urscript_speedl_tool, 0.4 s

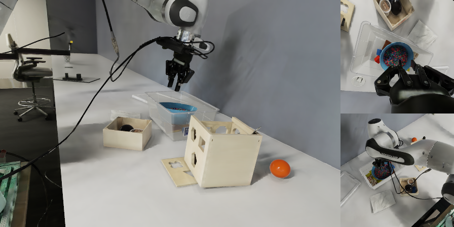R 25 188 932, -21 97 7, -69 -20 70, 38. Camera 356, 2 31 95, 100 -5 0

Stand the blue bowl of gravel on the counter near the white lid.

speedl(in_tool([0.018, -0.128, -0.031, -0.19, -0.08, 0.40]), a=5)
rq_move(144)
